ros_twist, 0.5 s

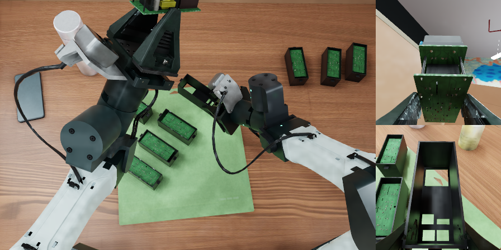R 383 -19 103, 51 65 -57, 79 -61 1, 40. L 329 74 516, 56 -47 68, -79 -54 28, 34. Camera 45 49 863, 35 -1 -94, -2 -100 1

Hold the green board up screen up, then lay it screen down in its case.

right_twist: {linear: {x: 0.007, y: 0.009, z: -0.087}, angular: {x: -0.01, y: 0.02, z: 0.00}}
right_gripper: {position: 0.029}
left_twist: {linear: {x: 0.064, y: -0.029, z: -0.083}, angular: {x: 0.53, y: 0.22, z: 0.44}}
left_gripper: {position: 0.023}
